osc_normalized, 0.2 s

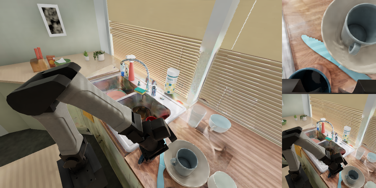R 260 -162 78, 47 -15 -87, -30 -96 0, 35. Camera 47 -316 611, 53 60 -59, 77 -64 5

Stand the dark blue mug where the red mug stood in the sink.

[0.001, 0.002, -0.004, 0.003, 0.002, -0.003, 0.07]
